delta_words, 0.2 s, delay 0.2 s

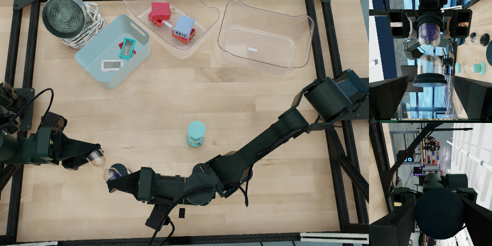R -139 701 62, -100 1 7, -1 -100 1, 46. L -191 703 135, 100 0 1, 0 100 -1, 66. Camera 909, 1 96 27, 100 -1 0

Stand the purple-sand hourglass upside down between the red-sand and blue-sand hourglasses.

R right 21 up 2 away 9 tipnear 11 ccw 2 tipright 11 close 46 L left 20 down 1 tipaway 0 open 14
